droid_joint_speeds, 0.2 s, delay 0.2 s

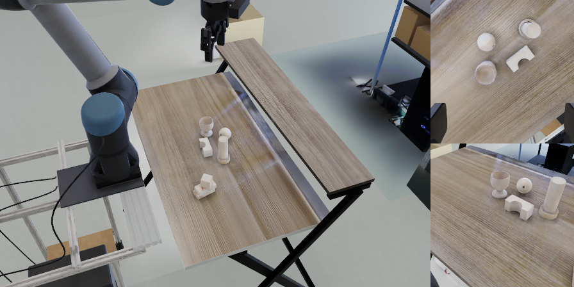R joints -204 -116 111 -85 -89 18, 334 0 360, 0 1 -100, -66 -75 -1, 85. Camera -12 -932 954, 25 68 -69, 94 -35 0

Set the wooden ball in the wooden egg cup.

[0.07, 0.06, 0.29, -0.36, 0.00, 0.07, 0.10]
